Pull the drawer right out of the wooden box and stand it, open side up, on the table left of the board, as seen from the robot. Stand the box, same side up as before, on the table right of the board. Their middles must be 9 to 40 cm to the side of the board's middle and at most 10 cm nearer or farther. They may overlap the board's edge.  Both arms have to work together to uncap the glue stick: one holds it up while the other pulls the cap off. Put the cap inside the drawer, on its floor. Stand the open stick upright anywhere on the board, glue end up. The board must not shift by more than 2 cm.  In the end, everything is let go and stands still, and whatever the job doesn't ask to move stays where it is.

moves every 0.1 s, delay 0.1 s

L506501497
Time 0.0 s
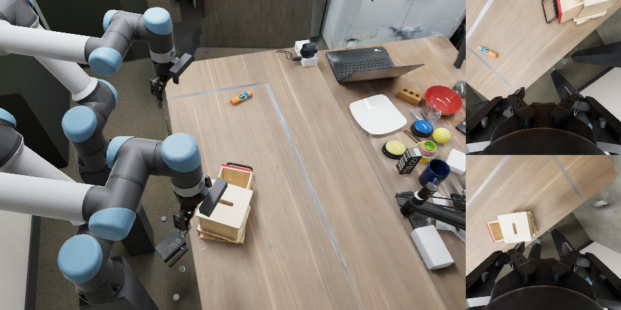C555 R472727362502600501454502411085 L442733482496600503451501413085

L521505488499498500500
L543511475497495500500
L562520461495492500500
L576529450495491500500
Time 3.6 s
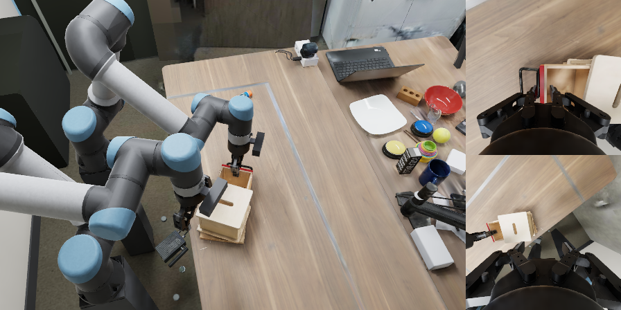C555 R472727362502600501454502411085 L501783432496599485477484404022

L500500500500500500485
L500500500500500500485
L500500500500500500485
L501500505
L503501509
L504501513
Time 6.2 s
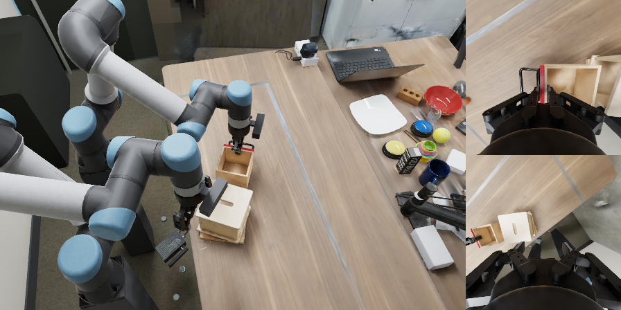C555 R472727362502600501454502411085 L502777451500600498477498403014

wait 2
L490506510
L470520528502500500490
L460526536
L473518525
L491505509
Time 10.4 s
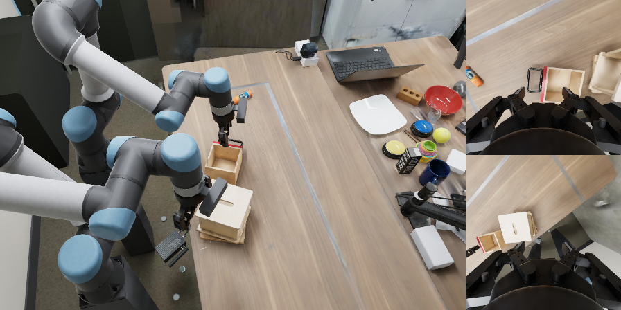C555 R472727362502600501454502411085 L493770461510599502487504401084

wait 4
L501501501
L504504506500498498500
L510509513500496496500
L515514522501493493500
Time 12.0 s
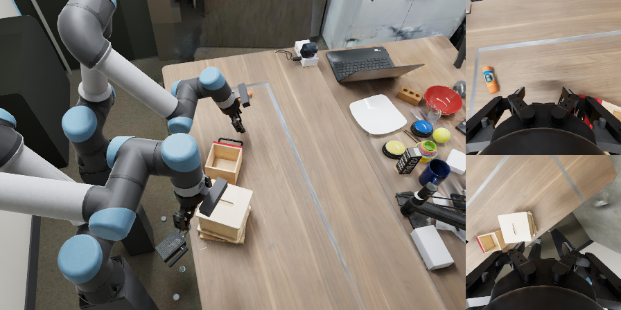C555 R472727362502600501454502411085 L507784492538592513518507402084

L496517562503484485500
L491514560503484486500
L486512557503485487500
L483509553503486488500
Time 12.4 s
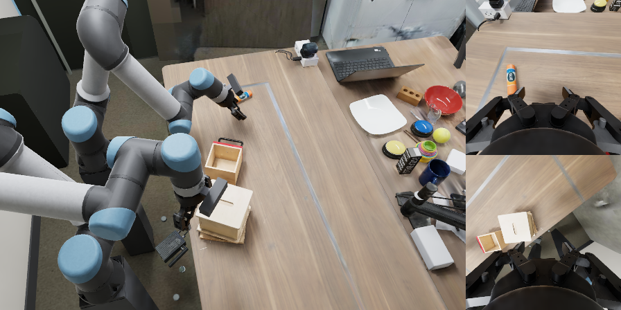C555 R472727362502600501454502411085 L505789513551582525538505408084

L481507548503487489500
L481505541502489491500
L482504533502491492500
L485503524501493494500
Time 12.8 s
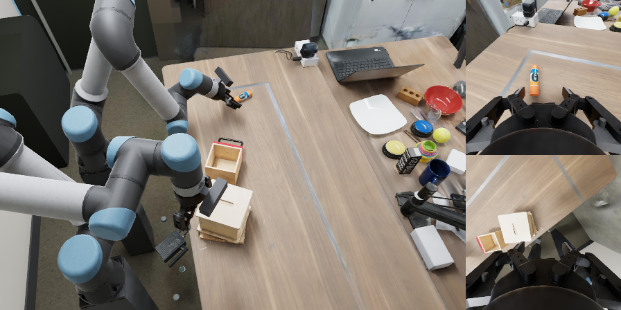C555 R472727362502600501454502411085 L499791530557574536552501415084

L490503515501496497500
L495502507
L498502502
hold
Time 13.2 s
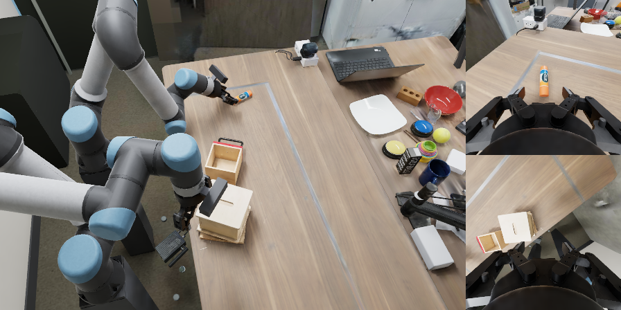C555 R472727362502600501454502411085 L496791535558571540556500417084

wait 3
R504505502
R514519508499498501500
R526540518499496501500
R533559529498494502500
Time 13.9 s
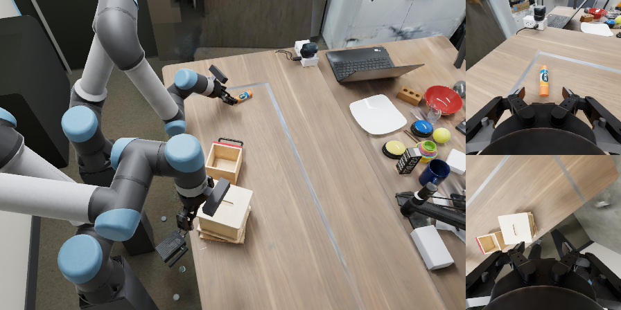C555 R475731364502600501456502410085 L496792535558571540556500417084

R531572537497493502500
R525577543497493502500
R515575542497494501500
R507562536498495501500
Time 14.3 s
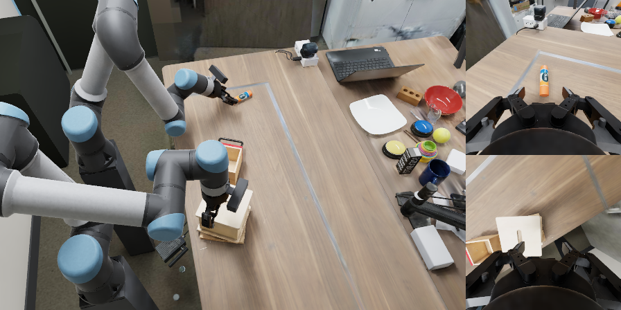C555 R486756377500600498463498407085 L496792535558571540556500417084

R501541524498497501500
R500519511
R500505503
R500501500
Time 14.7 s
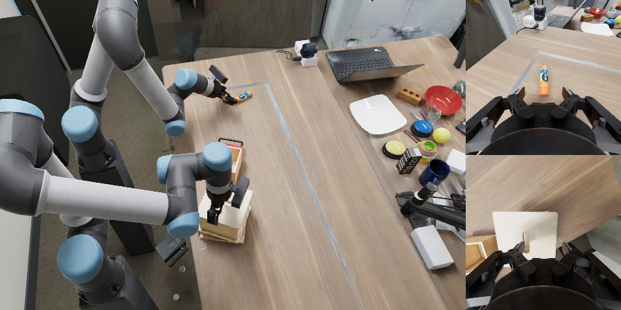C555 R487769385499600496467496406085 L496792535558571540556500417084

hold
hold
R500502500500500500489
R500503500500499500489
R500503500499499501490
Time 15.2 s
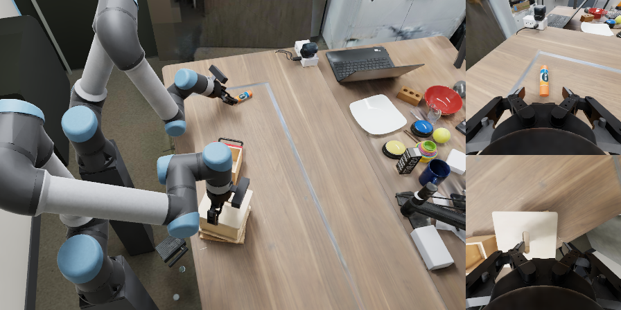C555 R487770385499600496467496406079 L496792535558571540556500417084

R500503500
R500503501
R501502501
R501502501
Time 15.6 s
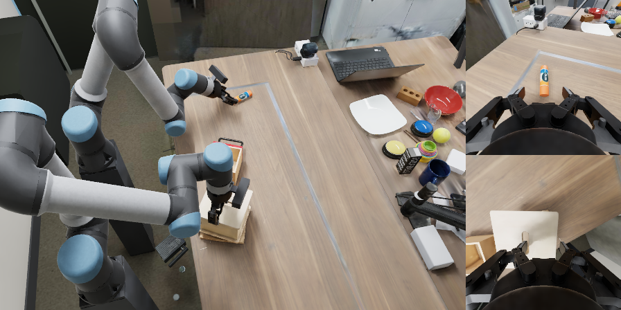C555 R487771385499600495467495406074 L496792535558571540556500417084

R500502500
R500503500
R500503500
R500503500
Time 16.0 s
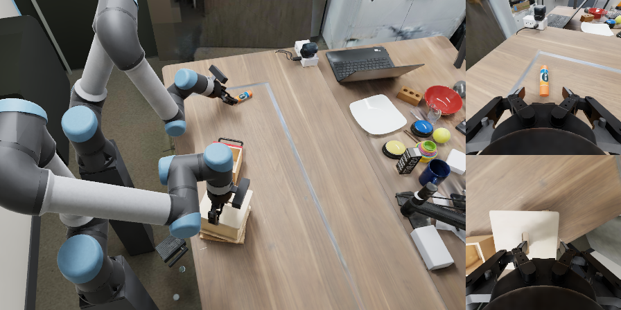C555 R487772385499600495467495406074 L496792535558571540556500417084

R500503500
R500503500
R500503500
R500503500
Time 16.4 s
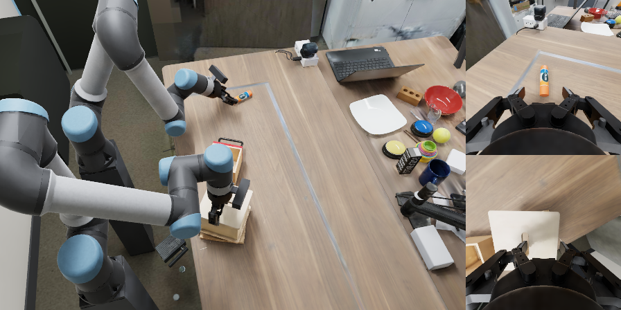C555 R487773385499600495467495406074 L496792535558571540556500417084

R499504500
R500503500
hold
hold
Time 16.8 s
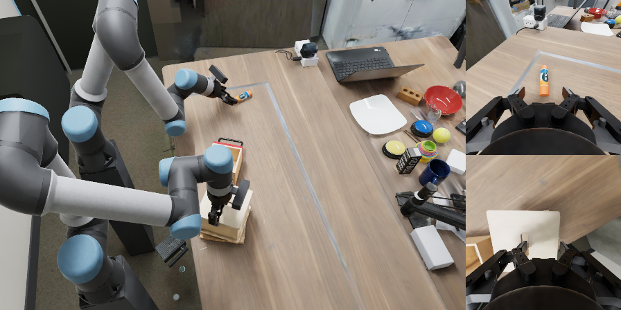C555 R487774385499600495467495406074 L496792535558571540556500417084

hold
hold
R500500500500500500460
R500500500500500500460
R500500500500500500460
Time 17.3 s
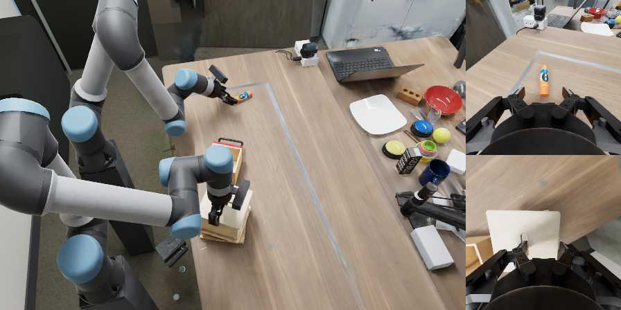C555 R487774385498600495467495406069 L496792535558571540556500417084

R500498500500500500460
R500493500500500500460
R500487500500500500460
R504477487
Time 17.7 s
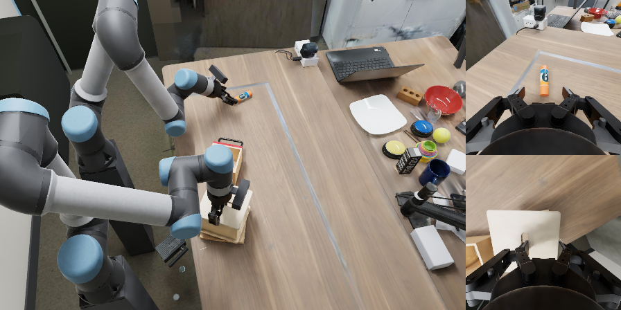C555 R486773385498600495468494406065 L496792535558571540556500417084

R509470475
R509476478
R505487491
R502496500
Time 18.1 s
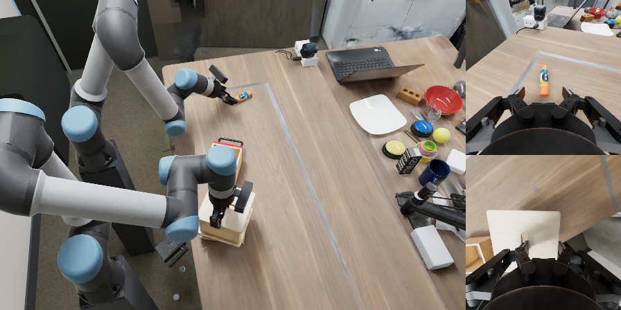C555 R488766379498600495468494406065 L496792535558571540556500417084

R502496500
R502496500
R502496500
R501497500
hold
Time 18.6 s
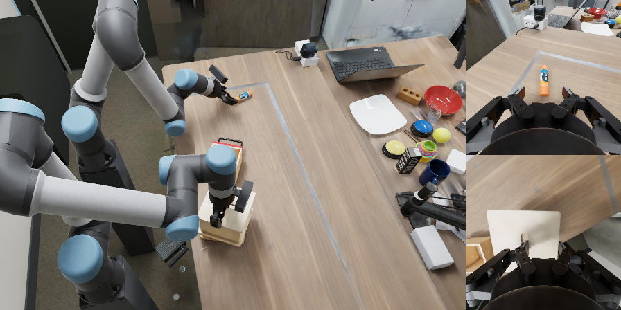C555 R488765379498600495468495406065 L496792535558571540556500417084

hold
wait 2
R506502490
R520508465
R535516430
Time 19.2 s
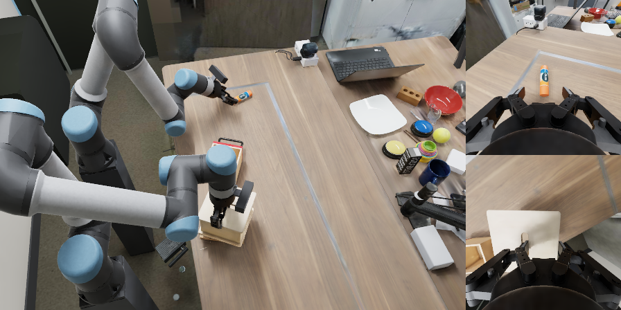C555 R490765377499600495468495406065 L496792535558571540556500417084

R540523401
R534526389
R522524397499500500490
R510518427
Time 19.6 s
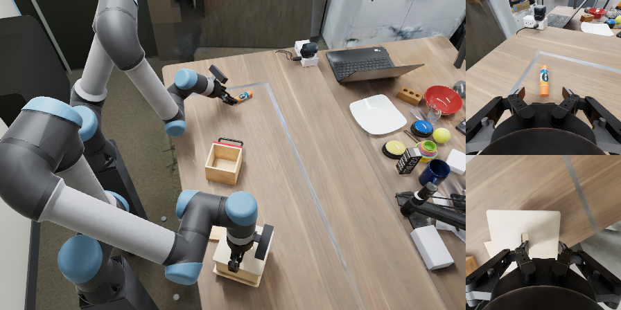C555 R503772343499600495467495406065 L496792535558571540556500417084

R502510465
R499506492
R499504501
R499504501
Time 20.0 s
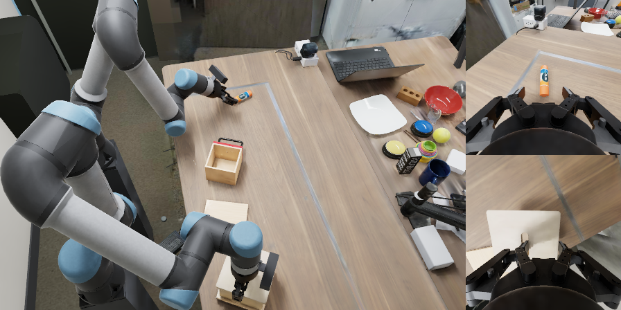C555 R504774330499600494467494406065 L496792535558571540556500417084

R498504501
R498504501
R499503500
hold
hold
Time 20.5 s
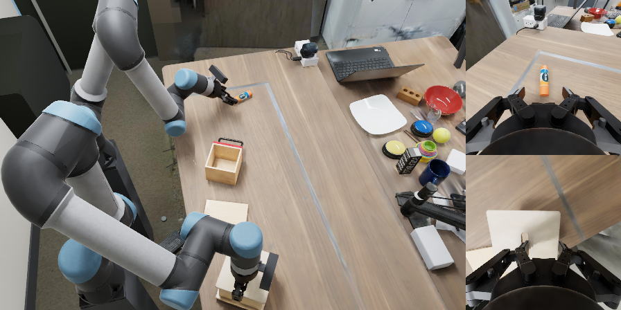C555 R504775330499600494467494406065 L496792535558571540556500417084

R500501500
R500502500
R500503500
R499504500
R499504500
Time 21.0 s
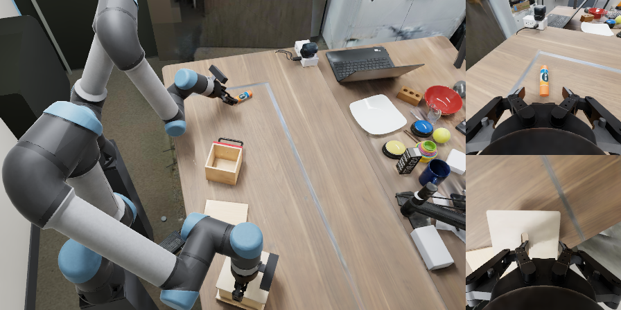C555 R504776330499600494467494406065 L496792535558571540556500417084

R499504501
R500503500
R500503500
R499503500
